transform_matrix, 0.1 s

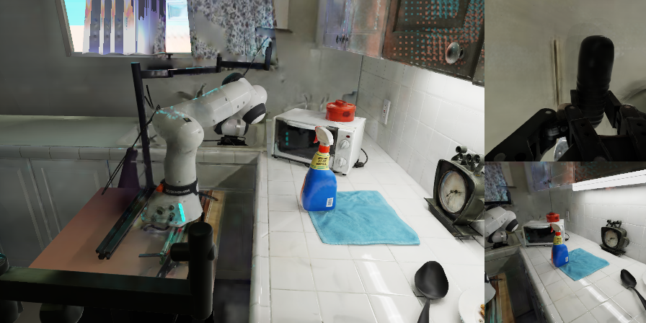R 99 712 58, -23 23 -95, -97 -11 21, 31. Camera 254 -977 741, -3 92 -39, 100 3 0
matrix: 0.058 -0.972 -0.227 0.099 -0.966 -0.111 0.232 0.712 -0.250 0.206 -0.946 0.058; gripper: 0.031

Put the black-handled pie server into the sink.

matrix: 0.083 -0.967 -0.242 0.099 -0.973 -0.131 0.191 0.715 -0.216 0.219 -0.951 0.046; gripper: 0.000
